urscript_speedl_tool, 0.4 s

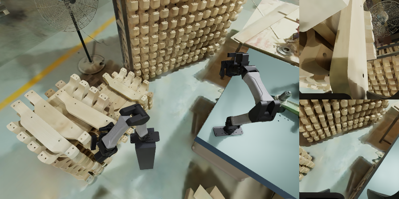R 536 876 775, -4 67 74, 100 -1 7, 74. L -240 998 422, -44 34 83, 23 -85 47, 68. Camera 1109, 1 84 54, 100 -1 0

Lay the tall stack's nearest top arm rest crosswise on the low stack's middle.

speedl(in_tool([0.000, 0.000, 0.000, 0.00, 0.00, 0.00]), a=5) # right
rq_move(0) # right
speedl(in_tool([0.009, 0.022, -0.007, 0.00, 0.00, 0.00]), a=5) # left
rq_move(203) # left
